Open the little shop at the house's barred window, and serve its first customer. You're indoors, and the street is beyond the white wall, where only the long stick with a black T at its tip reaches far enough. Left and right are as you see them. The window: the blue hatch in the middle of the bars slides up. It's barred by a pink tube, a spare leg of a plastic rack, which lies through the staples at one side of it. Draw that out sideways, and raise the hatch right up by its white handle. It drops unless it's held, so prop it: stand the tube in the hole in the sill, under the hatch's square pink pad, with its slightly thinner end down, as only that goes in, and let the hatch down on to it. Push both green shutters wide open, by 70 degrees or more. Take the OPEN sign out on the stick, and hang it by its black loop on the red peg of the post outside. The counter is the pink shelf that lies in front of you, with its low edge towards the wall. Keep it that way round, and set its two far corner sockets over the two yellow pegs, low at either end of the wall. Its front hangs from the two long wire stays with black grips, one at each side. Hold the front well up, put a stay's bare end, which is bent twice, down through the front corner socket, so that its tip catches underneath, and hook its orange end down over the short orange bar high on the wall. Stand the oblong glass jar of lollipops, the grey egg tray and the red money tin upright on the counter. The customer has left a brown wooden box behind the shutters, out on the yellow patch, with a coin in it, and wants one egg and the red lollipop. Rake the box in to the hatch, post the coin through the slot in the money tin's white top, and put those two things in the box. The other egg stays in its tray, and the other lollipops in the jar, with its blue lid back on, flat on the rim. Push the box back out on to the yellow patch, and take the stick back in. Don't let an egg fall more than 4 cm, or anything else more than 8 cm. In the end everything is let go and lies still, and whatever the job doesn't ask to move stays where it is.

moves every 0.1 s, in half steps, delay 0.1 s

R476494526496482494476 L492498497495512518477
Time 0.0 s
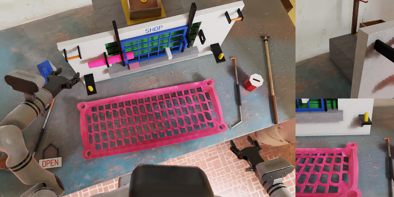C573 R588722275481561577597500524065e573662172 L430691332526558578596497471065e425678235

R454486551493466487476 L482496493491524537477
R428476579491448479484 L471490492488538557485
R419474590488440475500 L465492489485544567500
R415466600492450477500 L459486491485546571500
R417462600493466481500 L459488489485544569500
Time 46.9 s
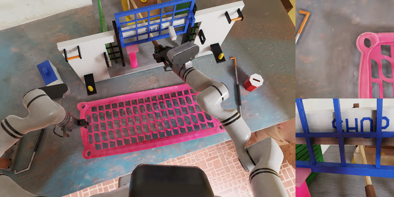C573 R510700362454548574587508549016e576669256 L433721287500600500598500519055e395641251

R502502466
R490506471
R487504465
R497502460
R506506466e521504482
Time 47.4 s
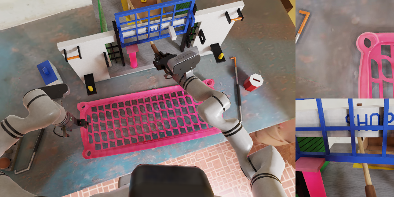C573 R510700353454548575587508549016e578672251 L433721287500600500598500519055e395641251

R508506476e525498490
R511500493
R506500498
hold
hold
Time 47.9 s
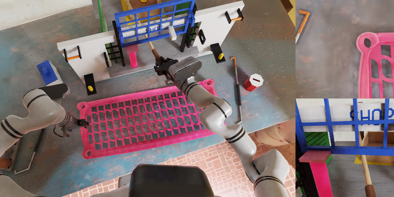C573 R510700349454548575587508549016e581672248 L433721287500600500598500519055e395641251

hold
hold
hold
hold
hold
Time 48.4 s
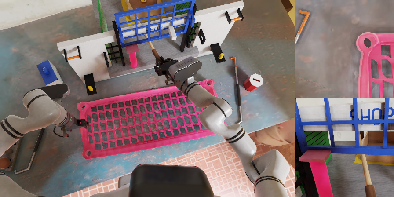C573 R511700349454548574587508549016e581672248 L433721287500600500598500519055e395641251

hold
hold
hold
hold
hold
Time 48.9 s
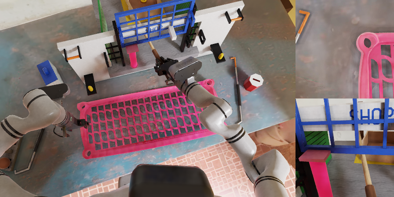C573 R511700349454548574587508549016e581672248 L433721287500600500598500519055e395641251

hold
hold
hold
hold
hold
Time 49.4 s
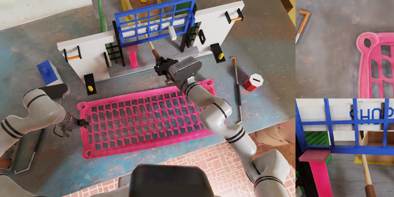C573 R511700349454548574587508549016e581672248 L433721287500600500598500519055e395641251

hold
hold
hold
hold
hold
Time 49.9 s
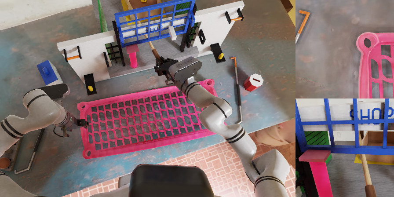C573 R511700349454548574587508549016e581672248 L433721287500600500598500519055e395641251

hold
hold
hold
hold
hold
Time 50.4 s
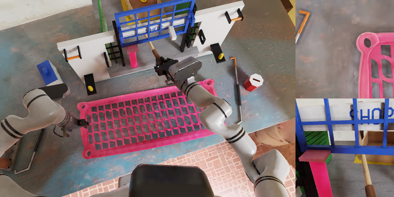C573 R511700349454548574587508549016e581672248 L433721287500600500598500519055e395641251

hold
hold
hold
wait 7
R520506471
R542514445502498500490
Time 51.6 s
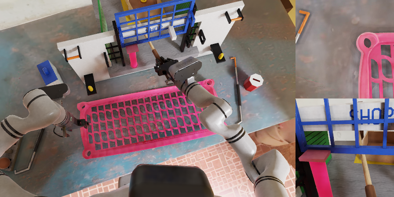C573 R511700348454548574587508549016e583672246 L433721287500600500598500519055e395641251

R568524417
R581526402500498502490
R584526394500496502490
R588524392
R584516390498496500490
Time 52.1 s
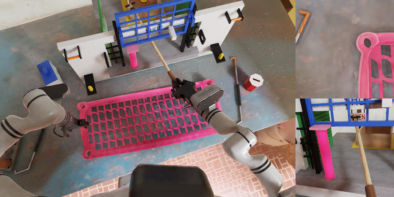C573 R528705326451546574585507552016e599670224 L433721287500600500598500519055e395641251

R582508388496494500490
R582500388496494498490e579386409
R581496386494494498490e569362427
R581496384492496499490
R584496388494496498490
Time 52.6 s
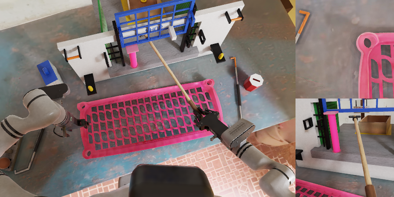C573 R546706297447548570582508557016e618645202 L433721287500600500598500519055e395641251

R599492409502502498490
R614488428508510499490
R625484465518522505490
R633482498523532512490
R631496522519534511490
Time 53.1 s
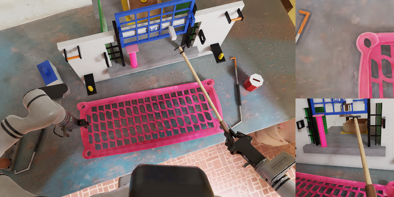C573 R574703280453542578587507549016e623620199 L433721287500600500598500519055e395641251

R624510531513532509490
R621526547506530504490
R614536560498528502490
R605548570488524499490
R601556572484522499490
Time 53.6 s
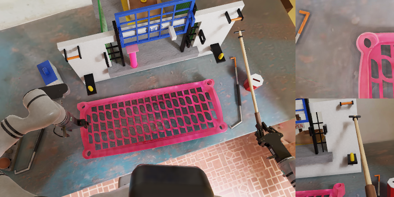C573 R605710289474538589596510524016e623629200 L433721287500600500598500519055e395641251

R597560575482520497490
R591566577478518496490
R589566579476518496490
R588564581478516494490
R575566574480514495490
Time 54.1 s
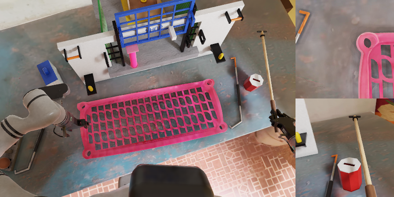C573 R630728306491556582599510504016e624636216 L433721287500600500598500519055e395641251

R559570568482510495490
R525568544492504497490
R496562526
R481548507
R484524505
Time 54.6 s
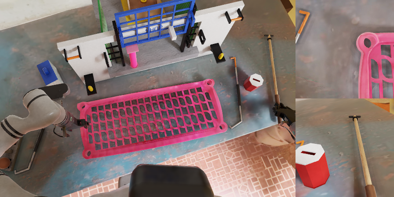C573 R642744316499564577600507496016e617649233 L433721287500600500598500519055e395641251

R490506505e494514496
R496502504
hold
hold
hold
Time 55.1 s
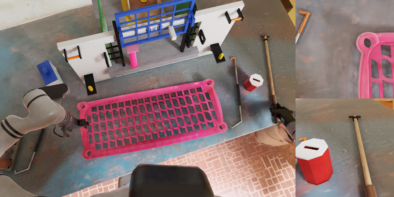C573 R641746316497564577600508497016e615653233 L433721287500600500598500519055e395641251

hold
R500500502500500500533
R500500500500500500533
R498500500500500500528
R498498502500500500509
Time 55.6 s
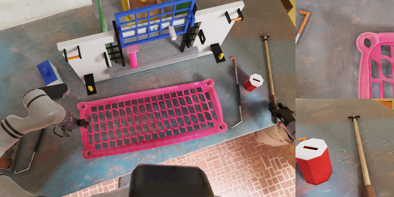C573 R641746316498564577600508497043e615653233 L433721287500600500598500519055e395641251

hold
hold
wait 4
R499484480
R499466462
R472448468480498493500
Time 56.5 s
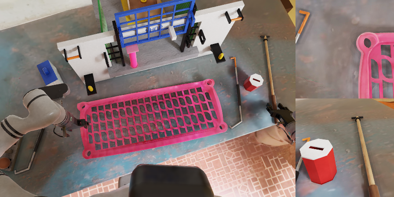C573 R639744315497563577600508498048e617648232 L433721287500600500598500519055e395641251

R439436490463494485500
R405428509457488483500
R405432517459486481500
R397448515467486488500
R386448518473486492500
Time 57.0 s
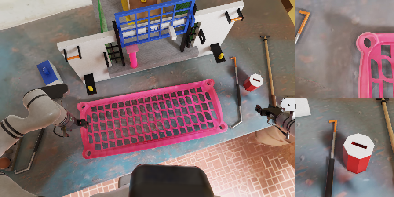C573 R619732311499585553600498504048e623619237 L433721287500600500598500519055e395641251

R379460507476488496500
R373462507480490501500e471478544
R376474495480488501500e479504535
R375482485478490502500
R401486487482492503500
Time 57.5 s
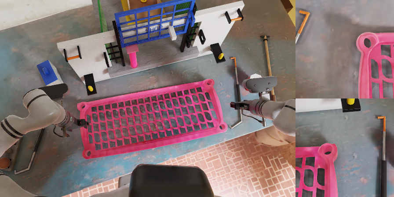C573 R589723311497594534599498515048e615609253 L433721287500600500598500519055e395641251

R422486496490492503500e486522525
R464494497494496500500e500524506
R492504493
R504504496
hold
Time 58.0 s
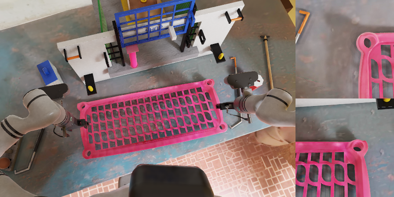C573 R576721310495596527598500519048e611612258 L433721287500600500598500519055e395641251

hold
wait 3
R499522508 L500522502500500500492
R497542514 L500544502500500500492
R493562512 L502562498498500500495
R491568515e493576508 L502568498
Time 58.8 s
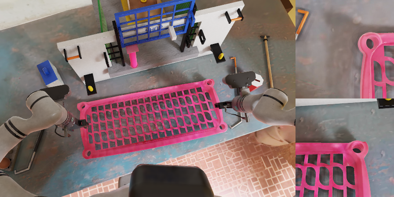C573 R576726312496596527598499519048e610616260 L432727288500600500598500519048e396643251

R491560511e496572500 L504560498
R494552504 L504550496
R496536502 L504534498
R496524504 L502524498
R500512500 L502512500
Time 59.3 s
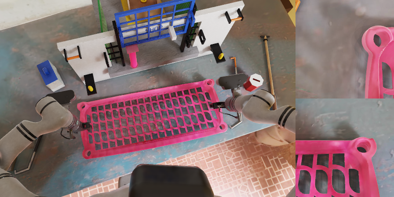C573 R575738315495596527598500519048e608628261 L432739288500600500598500519048e398649249

R500504500 L502506498
hold
hold
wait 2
R500502500500500500460 L500500500500500500460
R500502500500500502460 L500500500500500500460
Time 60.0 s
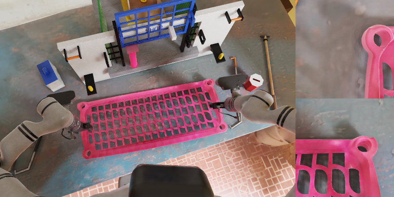C573 R575739315495596527598500519042e608629261 L433740287500600500598500519042e398650249

R500500500500500502464 L500500500500500500464
R500500498500502500484 L498500500500500500483
R502500498500502500485 L498500500500500500485
R502500498500500500485 L498500500500500500485
R502500498500500500485 L498500500500500500485
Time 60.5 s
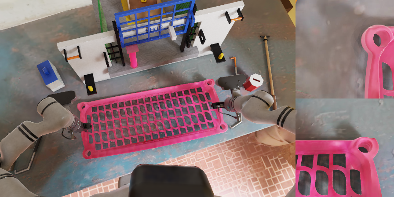C573 R575739315495596527598500519016e608629261 L433740287500600500598500519016e398650249

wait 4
R502484500 L498484500
R502468500 L500468500
R523452516500496500490 L522452502502496500490
R544446529500494500490 L546446501502494500490
R559444538500496498490 L562444506502494500490
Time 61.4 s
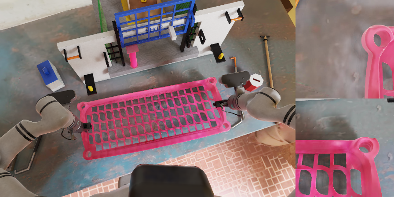C573 R576734316494596527598501521016e610626260 L435735286500600499598500520016e398648250

R564446537500496498490 L568446507502494500490
R554438530e513478485 L558438504
R545428521500500500490 L546428503500498500490
R525422512 L524420504
R512416507 L510416505
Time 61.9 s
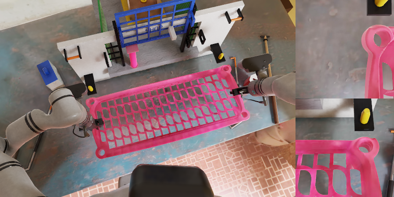C573 R589717324493596527597500526016e613618257 L450718286501600499597499525016e404644261

R502430506 L498432504
R502448504 L498450502
R500474500 L498474500
R500490502 L498490502
L496498500
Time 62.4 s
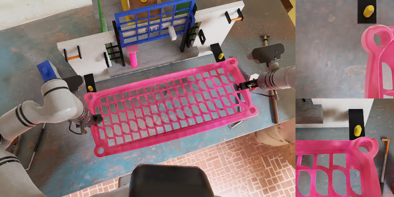C573 R590705324493596527597500525016e613611256 L451706287501600500597499525016e404637266

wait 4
R495498520 L493498518
R491498537 L487500535
R484498559 L484500555502498502490
R481500569500498500490 L481500563
R484502555 L482500553
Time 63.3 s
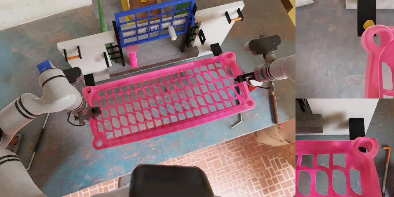C573 R588705333493596527597500525016e609613261 L449705295501600500597499525016e405636267

R487502537 L485500537
R495506518 L491506517
R497512508 L495512508
R502518502 L500520502
R504522500 L500524500
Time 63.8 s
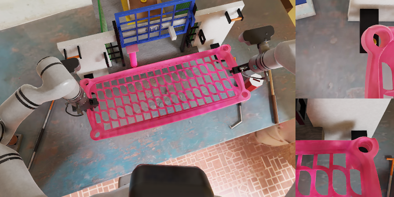C573 R585706340492596527597501526016e603617267 L446706301500600500597500526016e407635269

R504534500 L500534500
R504542500 L500542500
R504536498 L502538500
R504526498 L502528500
R504514500 L502514502
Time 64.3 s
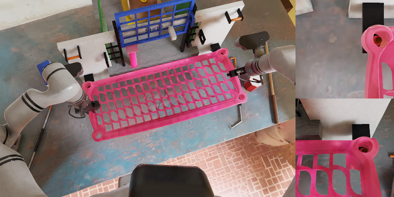C573 R585713340492596527597501526016e602621268 L446714301500600500597500526016e407639267

R504506500 L500506500
R504502500
R504502500
R504502500
R504502498
R504502498
R504502498
R504502498
R504502498
R504502500
R504502500
R504506498506500500490 L500506500506500502490
R504510496512500503490 L500510498512500503490
R504514496518500503490 L500514498518500503490
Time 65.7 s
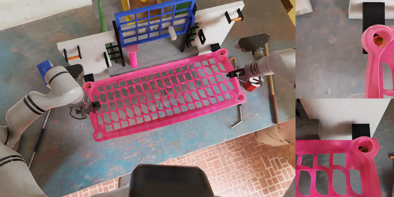C573 R585715340492595530597500526016e604622266 L446716301499600503597500526016e407640266

R504518496522500506490 L500516498522500506490
R506518496524500506490 L502518498524500506490
R506518496524500506490 L502520498522500506490
R506518496522500506490 L502520498522500506490
R504518496524500506490 L500520498524500506490
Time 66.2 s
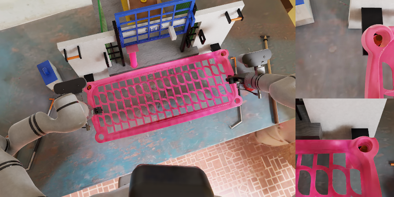C573 R586720339487587547597500526016e613625256 L446720301494597522597500526016e404645261

R504520496524500506490 L500520498524500506490
R504520496524500506490 L500518498522500506490
R502516496518500503490 L500514498518500503490
R502512496512500503490 L498512496512500503490
R502508498 L500506496
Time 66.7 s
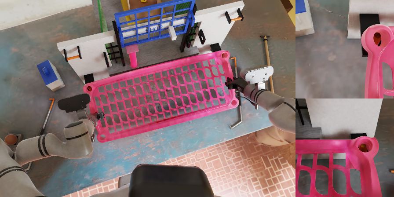C573 R586724338483576562597500526016e618631247 L446725301490591540597500525016e404652256

R504504498 L500504496
R504504498 L500502496
R504504498 L500502494
R504504498 L500502494
R504502498 L500502496
R504502498 L500502496
R502502498 L500502496
R504502498 L500502496
R504502498 L500502494
R502502498 L500502496
R502502498 L500502496
R504502498 L500502496
R504502498 L500502496
R502502498 L500502496
R502502498 L500502496
R504502498 L500502496
R504502498 L500502496
R502502498 L500502496
R502502498 L500502496
R504502498 L500502496
R504502498 L500502496
R502502498 L500502496
R502502498 L500502496
R504502498 L500502496
R504502498500500498525 L500502496498500500525
R502502498500500498525 L500502496498500500525
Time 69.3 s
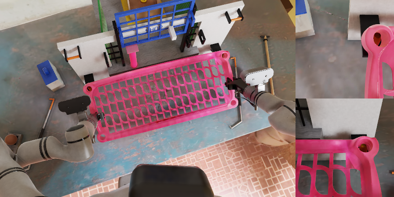C573 R586724338483575564597500526017e618633246 L446725301490591541597500525017e404653255

R500502498500500500521 L502500500500500500521
R492496501500500502505 L502496506504500500505
R497480486 L504482504486500495500
R502462472 L506466500469500490500
R522474443492506501500 L517442511463506485500
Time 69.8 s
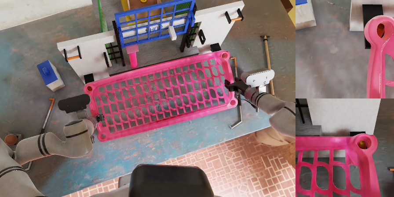C573 R587722336484576563597500526040e620632243 L446725298491595531597501526040e404650257

R538498417484516501500 L531434510459514481500
R545520403478522502500e518486449 L568430525483534479500
R547534401476522500500 L598434533510548477500
R545540401472524502500 L614440532520554475500
R541538403474522502500 L612440534520554475500
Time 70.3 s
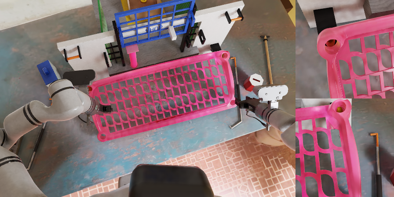C573 R597726314492586551599503510040e624627233 L461710301512598514599488499040e406639266

R532528424480518503500 L612440534520554475500
R522522443484514503500 L614440532520554473500
R506508476494508504500e501506486 L614440530520554473500
R499500492e501510488 L614438530520552473500
R492500499 L616438530520552475500
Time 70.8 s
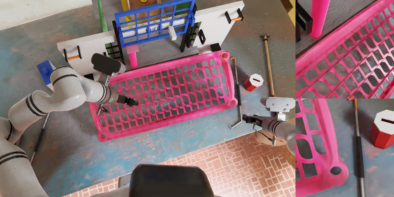C573 R604731300497592540600504498040e625625228 L488696308541590515581472449040e411637272

R494498502 L616438529520554475500
R494498504 L616438527518554473500
R494498506 L616438527518552473500
R494496506 L593450521514540479500
R496496506 L569462513509528487500
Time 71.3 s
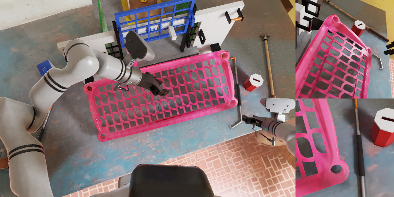C573 R604732299497592539600505498040e625625228 L515682314563577503541470414040e425636279

R496496506 L534482506506514494500
R496496506 L514492501504504498500e516506503
R494496506 L504498504e506510500
R494496506 L502500504
R494496506 L502500504
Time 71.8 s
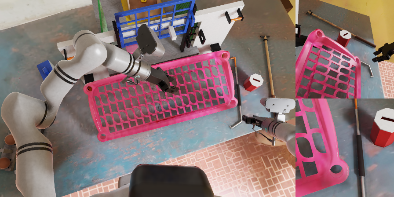C573 R604732299497592539600505498040e625625228 L522678315567574499532471410040e431636282

R494496506 L502498506
R494496506 L502498506
R496498504 L502498504
R498498504 L500498504
L500498504
L500500506
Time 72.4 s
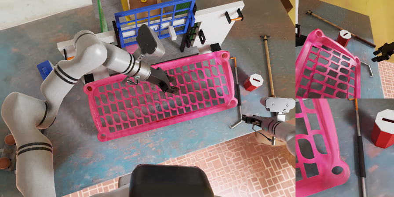C573 R603731300496592540600505498040e625625228 L522678315567574499532470410040e431636282

L502498506
L502498506
L502498506
L500498506
L500498506
L502500504
L500500504
hold
L502500504
L502500504
hold
L500498504
L500498504
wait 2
R499518508500500500480
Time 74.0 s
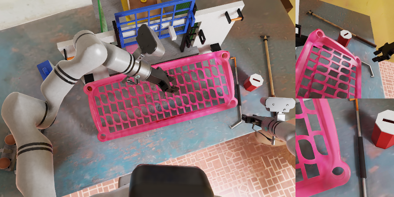C573 R603731300496592540600505498040e625626228 L522678315567575500532471410040e431636282

R497536516500500500480
R492556522498498500487
R490564527
R488552523
R489540517
